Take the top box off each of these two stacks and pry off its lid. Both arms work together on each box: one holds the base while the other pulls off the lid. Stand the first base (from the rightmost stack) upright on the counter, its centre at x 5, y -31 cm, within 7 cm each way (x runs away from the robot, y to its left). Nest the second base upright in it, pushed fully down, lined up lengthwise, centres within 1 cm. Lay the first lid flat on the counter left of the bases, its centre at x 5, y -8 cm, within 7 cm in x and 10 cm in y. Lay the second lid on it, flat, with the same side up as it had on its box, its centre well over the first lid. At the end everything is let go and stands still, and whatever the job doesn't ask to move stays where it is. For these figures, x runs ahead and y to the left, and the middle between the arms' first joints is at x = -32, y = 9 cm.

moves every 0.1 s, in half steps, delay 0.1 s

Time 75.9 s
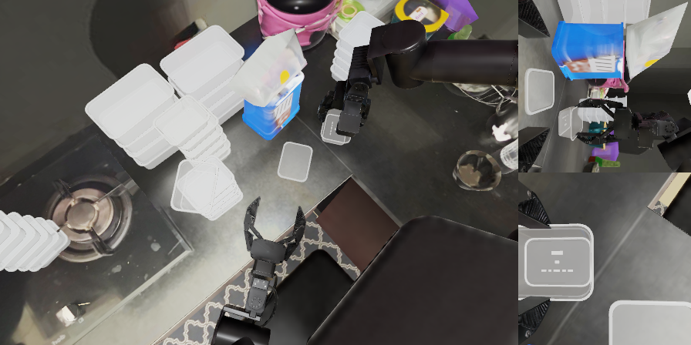C571 R554718359500600500403500526077e615608322 L511704306526500597597500474098e478659180

R501508498500498500520
R500506497499500502516
R501504498499500502507
R501504498
hold
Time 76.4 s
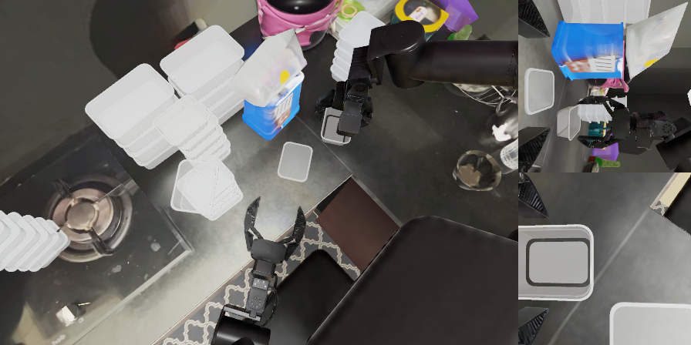C571 R554719360500600500403500526097e614609322 L511704306526500597597500474098e478659180

R500502497
hold
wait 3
R498472499
R497442498
R480418486
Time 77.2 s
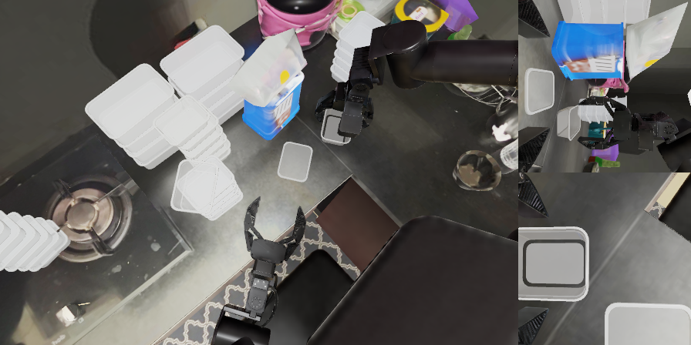C571 R554717358500600499403500525097e615607322 L511704306526500597597500474098e478659180

R462408471
R446416452
R439426447
R435430440
R435428440
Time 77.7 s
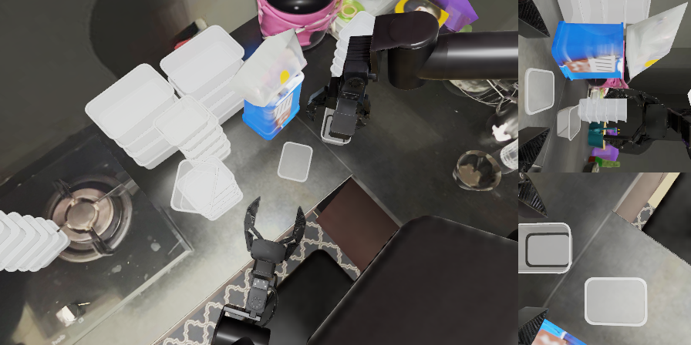C571 R544697347501600499404501526097e619602322 L511704306526500597597500474098e478659180

R433428438
R433430438
R430432439502498501505e465530512
R428432439502498501505e451536514
R433448443500496503505
